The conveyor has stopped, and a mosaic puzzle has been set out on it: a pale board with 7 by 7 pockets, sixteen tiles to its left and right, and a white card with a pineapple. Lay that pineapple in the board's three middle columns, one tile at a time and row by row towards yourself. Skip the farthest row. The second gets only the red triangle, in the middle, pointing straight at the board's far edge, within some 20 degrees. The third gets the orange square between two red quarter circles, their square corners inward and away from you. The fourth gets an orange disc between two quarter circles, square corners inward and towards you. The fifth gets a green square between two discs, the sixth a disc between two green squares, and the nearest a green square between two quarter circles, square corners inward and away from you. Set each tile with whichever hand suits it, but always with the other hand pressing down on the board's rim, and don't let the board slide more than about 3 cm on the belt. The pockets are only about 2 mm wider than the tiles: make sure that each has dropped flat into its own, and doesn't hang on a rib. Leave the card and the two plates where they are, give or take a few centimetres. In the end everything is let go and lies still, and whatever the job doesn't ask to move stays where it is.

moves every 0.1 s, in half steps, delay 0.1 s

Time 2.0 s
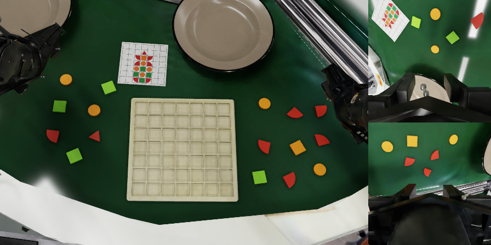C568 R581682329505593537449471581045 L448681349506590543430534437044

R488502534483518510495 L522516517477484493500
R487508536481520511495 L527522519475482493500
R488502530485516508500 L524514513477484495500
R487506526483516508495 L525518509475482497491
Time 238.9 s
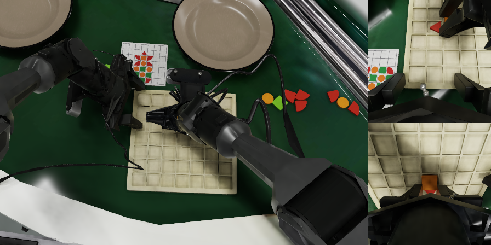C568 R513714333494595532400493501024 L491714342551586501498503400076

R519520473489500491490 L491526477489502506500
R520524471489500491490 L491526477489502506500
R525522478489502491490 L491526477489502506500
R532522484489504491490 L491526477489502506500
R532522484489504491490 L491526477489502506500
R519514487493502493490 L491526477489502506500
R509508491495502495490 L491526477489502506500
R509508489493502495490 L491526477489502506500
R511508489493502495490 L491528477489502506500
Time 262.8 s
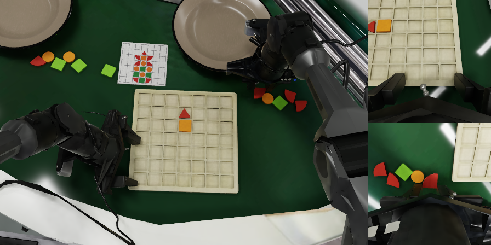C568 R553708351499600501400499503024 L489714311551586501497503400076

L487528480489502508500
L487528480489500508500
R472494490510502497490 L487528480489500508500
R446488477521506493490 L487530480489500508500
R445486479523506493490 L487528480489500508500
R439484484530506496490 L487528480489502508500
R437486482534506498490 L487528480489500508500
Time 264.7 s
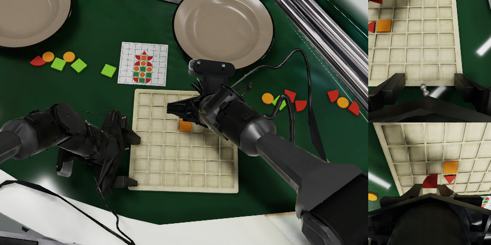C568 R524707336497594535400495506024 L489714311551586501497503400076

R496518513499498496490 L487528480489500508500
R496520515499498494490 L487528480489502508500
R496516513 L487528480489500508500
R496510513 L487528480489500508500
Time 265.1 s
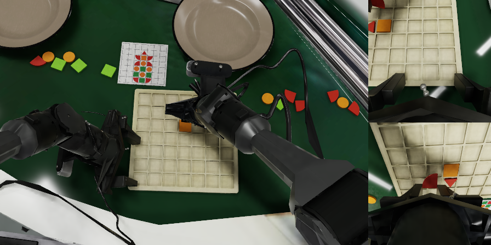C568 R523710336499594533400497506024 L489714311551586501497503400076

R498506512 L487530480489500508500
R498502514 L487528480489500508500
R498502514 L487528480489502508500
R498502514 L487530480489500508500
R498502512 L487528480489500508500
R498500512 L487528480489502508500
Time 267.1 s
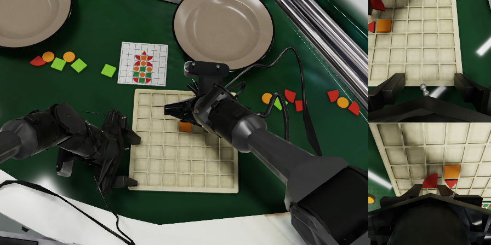C568 R523711337500594533400499505024 L489714311551586501497503400076

R497500504 L487530480489502508500
R497498504 L487528480489502508500
R497498504 L487528480489500508500
R497500504 L487528480489500508500
R497500504 L487528480489500508500
R497498504 L487528480489500508500
R497498504 L487530480489500508500
R499500504 L487530480489500508500
R497506506500500500490 L487528480489500508500
R495514507498500498490 L487528480489500508500
R497520504 L487528480489500508500
R502522500496500497490 L487528480489500508500
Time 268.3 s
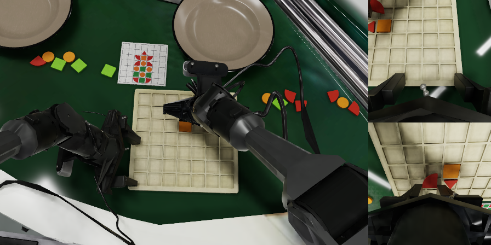C568 R523712337501595533400499505024 L489714311551586501497503400076

R504518497 L487530480489500508500
R503516496 L487530480489500508500
R495516495 L487528480489500508500
R483514496498496498490 L487528480489500508500
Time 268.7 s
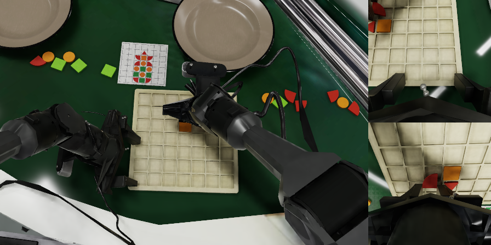C568 R523714337501595532400500505024 L489714311551586501497503400076

R475512495498494500490 L487528480489500508500
R473512495498494500490 L487530480489500508500
R481514480498494498490 L487528480489500508500
R482514468496492499490 L487528480489500508500
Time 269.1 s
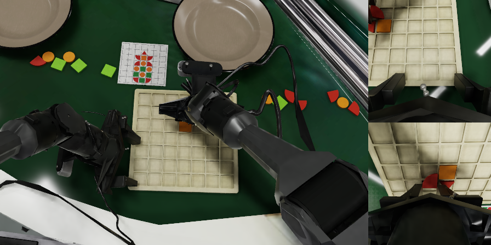C568 R521714338501595532400500504024 L489714311551586501497503400076

R482512470496492499490 L487528480489500508500
R482510474496494501490 L487528480489500508500
R484514468496494501490 L487528480489500508500
R485518460494494499490 L487528480489500508500
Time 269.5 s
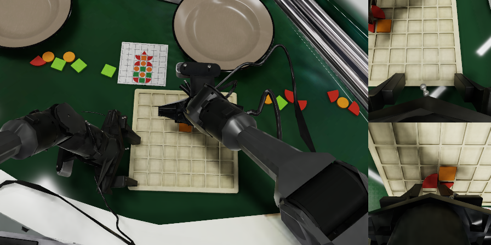C568 R521714337502595533400501502024 L489714311551586501497503400076

R488518457492494499490 L487528480489500508500
R494520458492496499490 L487530480489500508500
R494518467494498499490 L487530480489500508500
R492516473 L487528480489500508500
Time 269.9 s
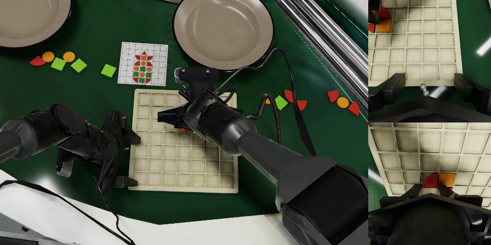C568 R520714334502595532400502500024 L489714311551586501497503400076

R495518476 L487528480489500508500
R495520474494498499490 L487528480489500508500
R489518479 L487530480489500508500
R486516484496498501490 L487530480489500508500
R486514484 L487528480489500508500
R490514487 L487528480489500508500
R495512491496500503490 L487530480489500508500
R499508494496502503490 L487528480489500508500
R503508496 L487528480489500508500
R501508496 L487528480489500508500
R499508494 L487530480489500508500
R499508492 L487530480489500508500
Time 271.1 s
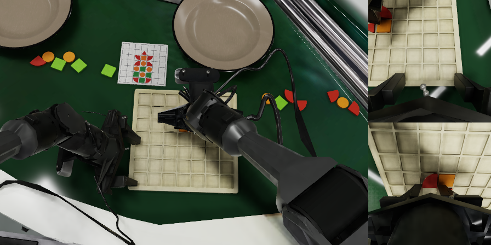C568 R520714334502595531400502500024 L489714312551586501497503400076

R497508492 L487528480489500508500
R497508492 L487528480489500508500
R499508492 L487528480489500508500
R499508492 L487528480489500508500
R497508492 L487528480489500508500
R497508492 L487530480489500508500
R499508492 L487530480489500508500
R499508492 L487528480489500508500
R499508492 L487528480489500508500
R497508492 L487528480489500508500
R499508492498500500514 L487530480489500508500
R499506494498498498509 L487528480489500508500
R500490498502500500505 L487528480489500508500
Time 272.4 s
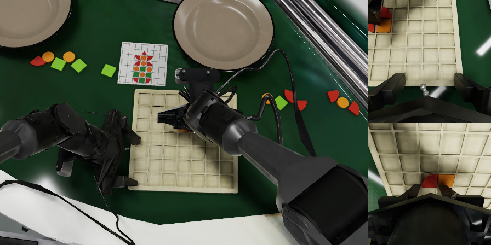C568 R520714334501595531400501501030 L489714312551586501497503400076

R503474504506500503500 L487528480489500508500
R508468499506500503500 L487530480489500508500
R514464496506502503500 L487528480489500508500
R516478496 L487528480489500508500
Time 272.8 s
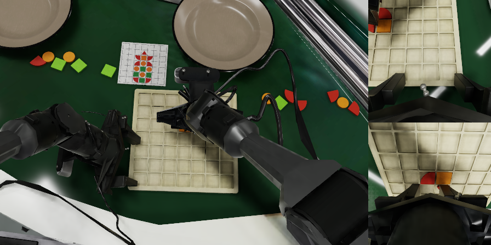C568 R520711334500595533400500500033 L489714312551586501497503400076

R516492496500502500500 L487530480489500508500
R514504498498502498478 L487528480489500508500
R512510500497502496478 L487528480489500508500
R512522500495502495479 L487530480489500508500
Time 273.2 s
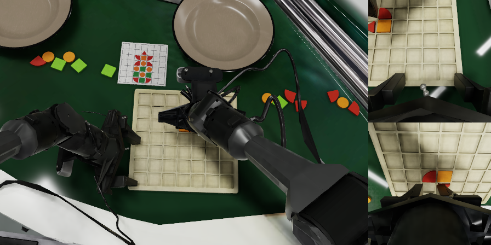C568 R520710333499594533400499501017 L489714312551586501497503400076

R510532501493502495488 L487530480489500508500
R512536498493500493500 L487528480489500508500
R512534498493500493500 L487528480489500508500
R497518494497496496500 L487528480489500508500
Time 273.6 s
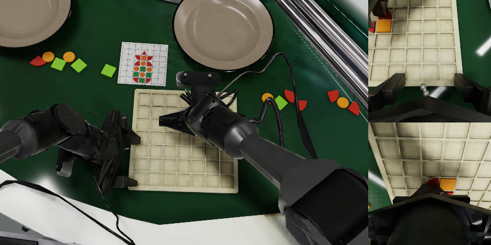C568 R521714332502595530400502501000 L489714312551586501497503400076

R484512488497494496500 L487528480489500508500
R480510488500492498500 L487530480489500508500
R481508492500494498500 L487528480489500508500
R487510494 L487528480489500508500
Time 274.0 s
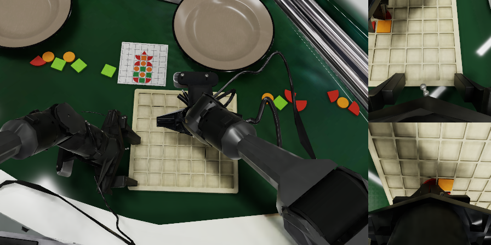C568 R519714332501595530400502499000 L489714312551586501497503400076

R495514495 L487528480489500508500
R512518486495500495500 L487528480489500508500
R525524478493500493500 L487530480489500508500
R523522475493500493500 L487530480489500508500
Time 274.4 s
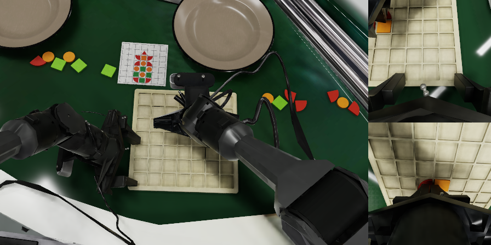C568 R518714332501595531400502498000 L489714312551586501497503400076

R520520469493498493500 L487528480489500508500
R518522469491500491500 L487528480489500508500
R520524471491500491500 L487528480489500508500
R519522475491500491500 L487528480489500508500
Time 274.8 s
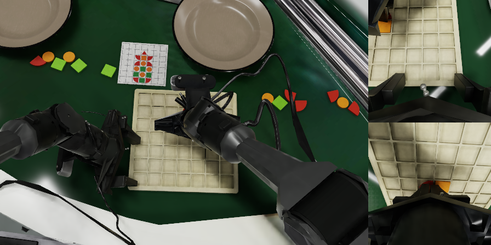C568 R519714331500595531400501497000 L489714312551586501497503400076

R517518480493500493500 L487530480489500508500
R518496483497502496500 L487528480489500508500
R519476487502502500500 L487528480489500508500
R517464490502502502500 L487528480489500508500
R511454494506502503500 L487528480489500508500
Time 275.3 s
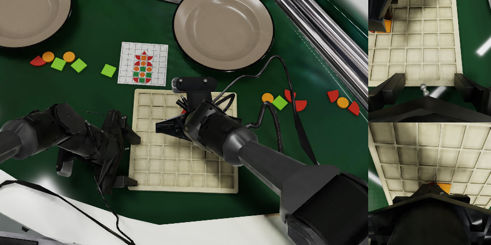C568 R519713329500595531400501497000 L489714312551586501497503400076

R510460497506502503500 L487530480489500508500
R512468496504502503500 L487528480489500508500
R512482496 L487528480489500508500
R512492496 L487530480489500508500
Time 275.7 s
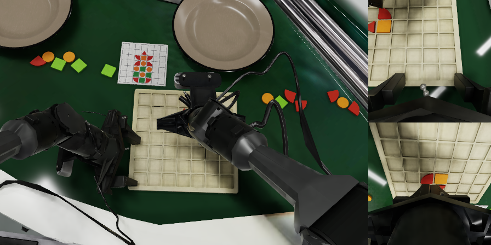C568 R519706329497594535400498497000 L489714312551586501497503400076

R512498498 L487530480489500508500
R512500498 L487528480489500508500
R512500498 L487528480489500508500
R512500498 L487528480489500508500
R512500498 L487528480489500508500
R510500499 L487530480489500508500
R508500499 L487530480489500508500
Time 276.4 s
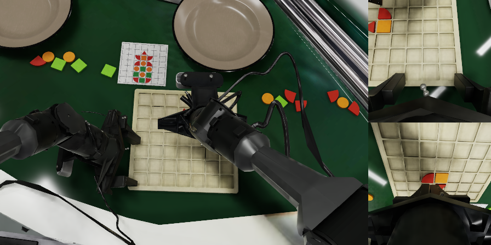C568 R520705329497594535400498498000 L489714312551586501497503400076

R508498499 L487528480489500508500
R506498501 L487528480489500508500
L487530480489500508500
L487530480489500508500
L487528480489500508500
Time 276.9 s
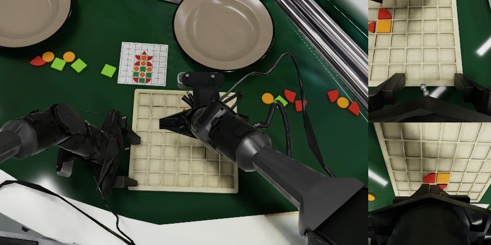C568 R520705329498594535400498498000 L489714312551586501497503400076

L487528480489500508500
R528498512496506499514 L487530480489500508500
R556494525494514497508 L487530480489500508500
R562492528492516497500 L487528480489500508500
R565490534492516497504 L487528480489500508500
R565490536490516499506 L487528480489500508500
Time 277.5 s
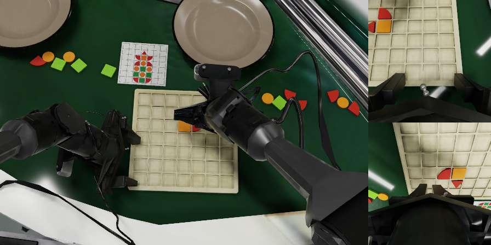C568 R529705332502595531400500505009 L489714312551586501497503400076

R561494532490514499500 L487528480489500508500
R563500532488516500508 L487528480489500508500
R567502533486516500507 L487528480489500508500
R561504532488514502500 L487530480489500508500
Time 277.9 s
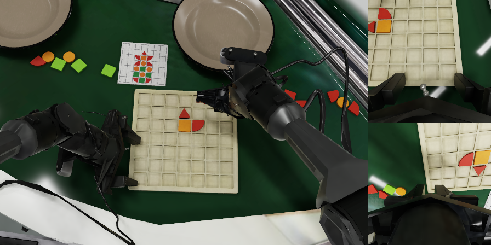C568 R540703338504597525401501515017 L489714312551586501497503400076

R565504532486514502508 L487530480489500508500
R567506533486516504508 L487528480489500508500
R560506528486514504500 L487528480489500508500
R564508530489514506507 L487530480489500508500
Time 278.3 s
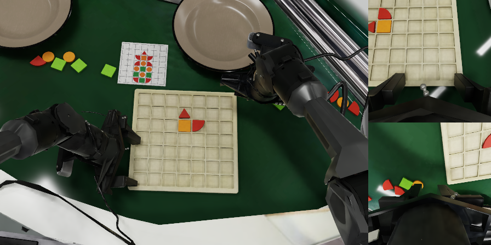C568 R552703343505598518403501524026 L489714312551586501497503400076

R562508528489512508507 L487528480489500508500
R558508529489512508500 L487528480489500508500
R537506517491508505500 L487528480489500508500
R528506514493506507507 L487528480489500508500
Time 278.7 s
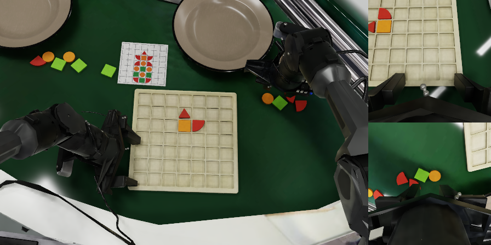C568 R563704348503599512405499531032 L489714312551586501497503400076

R524504511495504507507 L487530480489500508500
R524504513495504507500 L487528480489500508500
R522502511497504504500 L487528480489500508500
R515502510497504504500 L487530480489500508500
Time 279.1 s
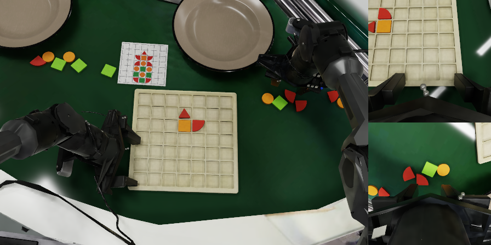C568 R568705350501600510406498533039 L489714312551586501497503400076

R511502509497504504500 L487530480489500508500
R509500507497502504500 L487528480489500508500
R509500505497502506500 L487528480489500508500
R509500505497502506500 L487528480489500508500
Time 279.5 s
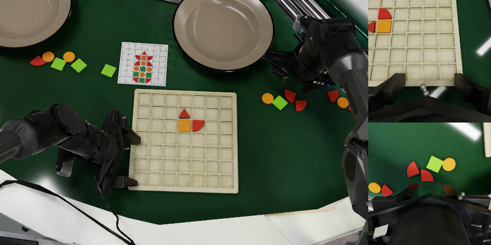C568 R571706352501600509406497535039 L489714312551586501497503400076

R507500505497504504500 L487528480489500508500
L487530480489500508500
R496496501 L487530480489500508500
R494496499 L487528480489500508500
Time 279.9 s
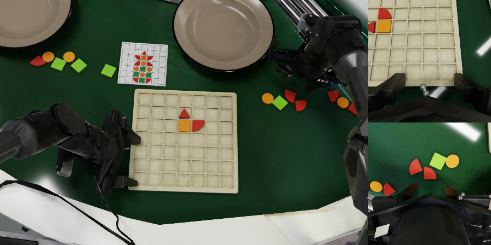C568 R573706353500600508407497536039 L489714312551586501497503400076

R494496499 L487528480489500508500
R494496501 L487528480489500508500
R494496501 L487530480489500508500
R494496499 L487530480489500508500
R494498499 L487528480489500508500
R494498499 L487528480489500508500
R494496499 L487528480489500508500
R494498499 L487530480489500508500
R494498499 L487528480489500508500
R494498499 L487528480489500508500
R494512499496500503500 L487528480489500508500
R494528499492500501500 L487528480489500508500
R494540497490500501500 L487530480489500508500
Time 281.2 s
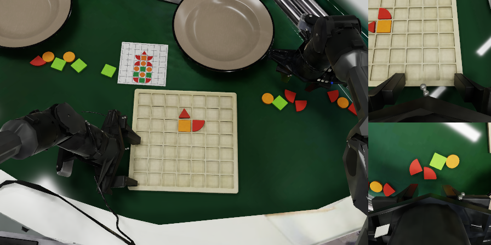C568 R573707353500600507407497536039 L489714312551586501497503400076

R492544497490498501500 L487530480489500508500
R492528499494498501500 L487528480489500508500
R492518501 L487528480489500508500
R490514503498500500500 L487528480489500508500
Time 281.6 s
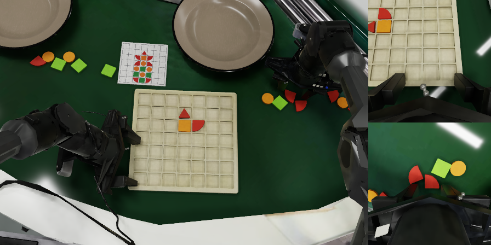C568 R573714352500600501407499536039 L489714312551586501497503400076

R490516503496500501500 L487528480489500508500
R492518499 L487530480489500508500
R492516497494500501500 L487528480489500508500
R491520493494500501500 L487528480489500508500
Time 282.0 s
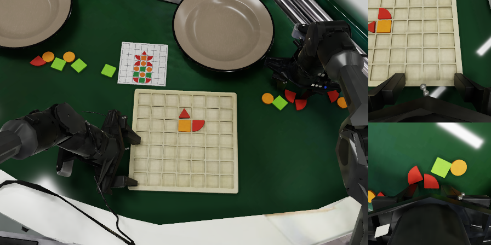C568 R573715352500600501407500536039 L489714312551586501497503400076

R491524491492500501500 L487528480489500508500
R490524489492500501473 L487528480489500508500
R492524487492500501473 L487530480489500508500
R490526485492500501486 L487528480489500508500
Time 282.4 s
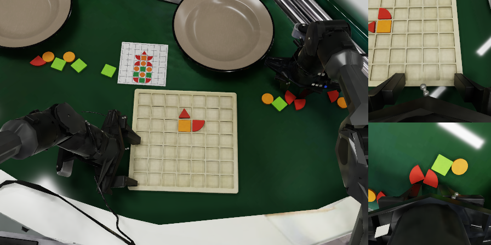C568 R573716353500600500407500536021 L489714312551586501497503400076

R490522485494500501500 L487528480489500508500
R492526483492500501500 L487528480489500508500
R491532481490500501500 L487528480489500508500
R493530481490500501500 L487528480489500508500
R493530481490500501500 L487530480489500508500
R491530481490500501500 L487530480489500508500
R491530481490500501500 L487528480489500508500
R494530483490500501500 L487528480489500508500
R493530481490500501500 L487528480489500508500
R491530481490500501500 L487530480489500508500
R491530481490500501500 L487528480489500508500
R493530481490500501500 L487528480489500508500
R492530483490500501500 L487528480489500508500
R491530481490500501500 L487530480489500508500
R493530481490500501500 L487530480489500508500
R493530481490500501500 L487528480489500508500
R491530481490500501527 L487528480489500508500
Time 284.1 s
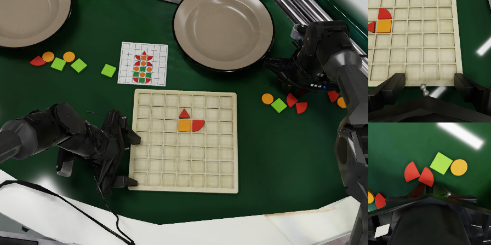C568 R573716353500600500407500536013 L489714312551586501497503400076

R491530481490500501527 L487530480489500508500
R489530481490500501514 L487528480489500508500
R488530483490500501500 L487528480489500508500
R488530483492500501500 L487528480489500508500
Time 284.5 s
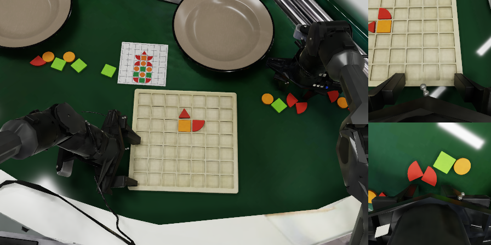C568 R574716352500600500407500536038 L489714312551586501497503400076

R486530484492500501500 L487530480489500508500
R488530483490500501500 L487528480489500508500
R491516491496500501500 L487528480489500508500
R494500501500500500500 L487528480489500508500
R494480501504500501500 L487528480489500508500
R492460499508500501500 L487530480489500508500
R490444499512498500500 L487530480489500508500
R490436499514498500500 L487528480489500508500
R490446499512498500500 L487528480489500508500
R490456499508498501500 L487530480489500508500
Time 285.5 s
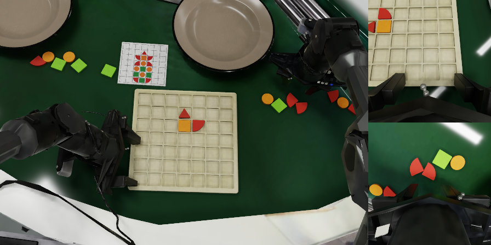C568 R574709353500600505407498536038 L489714312551586501497503400076

R490474497 L487528480489500508500
R490486497 L487528480489500508500
R490490497 L487530480489500508500
R491492495 L487530480489500508500
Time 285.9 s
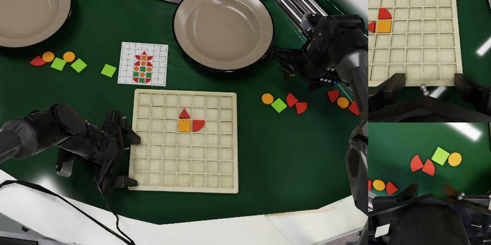C568 R574706353500600508407497536038 L489714312551586501497503400076

R491492495 L487528480489500508500
R491492495 L487528480489500508500
R489492495 L487530480489500508500
R489494495 L487528480489500508500
R491494495 L487528480489500508500
R491492495 L487528480489500508500
R490492497 L487530480489500508500
R492492497 L487530480489500508500
R490492497 L487528480489500508500
R495490495502482498500 L487528480489500508500
R501488494501466496500 L487530480489500508500
R505488495501454494500 L487530480489500508500
R512486496501450494500 L487528480489500508500
R514488496501450494500 L487528480489500508500
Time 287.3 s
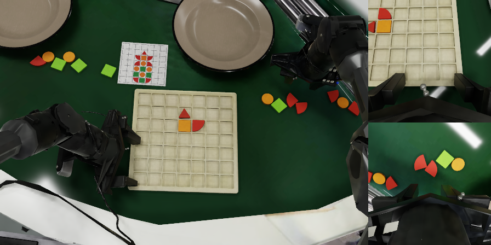C568 R575705352501600508402499518038 L489714312551586501497503400076

R514488496501450494500 L487530480489500508500
R514488496501450494500 L487530480489500508500
R514488496499450494500 L487528480489500508500
R512488496499450494500 L487528480489500508500
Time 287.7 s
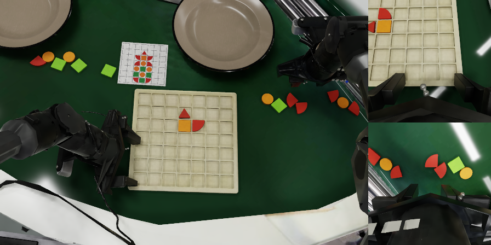C568 R578704352502600508401502489038 L489714312551586501497503400076

R511488494499452494500 L487528480489500508500
R511488494499452496500 L487528480489500508500
R511488494499450496500 L487528480489500508500
R511490492499450494500 L487528480489500508500
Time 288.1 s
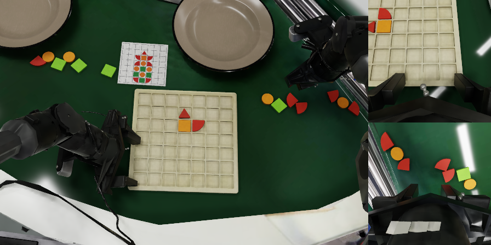C568 R581703352503600508408506462038 L489714312551586501497503400076

R509490493499450494500 L487530480489500508500
R509492491499452496500 L487530480489500508500
R509492491497452496500 L487528480489500508500
R509494491497452496500 L487528480489500508500
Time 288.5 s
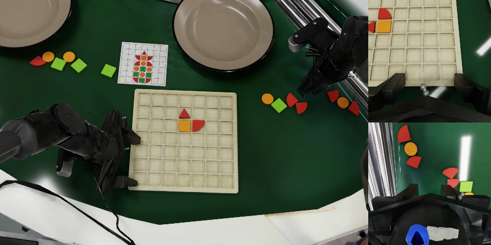C568 R584703351504600509423508437038 L489714312551586501497503400076

R509494493497450496500 L487530480489500508500
R507494493497450496500 L487528480489500508500
R507494493497450496500 L487528480489500508500
R507494493497452496500 L487528480489500508500
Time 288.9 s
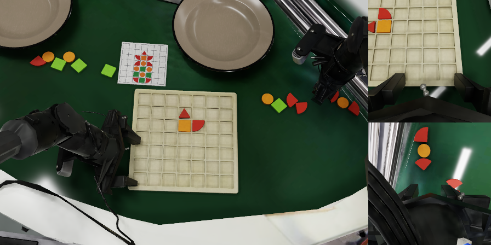C568 R587703351504599509444510418038 L489714312551586501497503400076

R507496493497452496500 L487528480489500508500
R507496493497452496500 L487528480489500508500
R507498493497452496500 L487528480489500508500
R507498493497452496500 L487528480489500508500
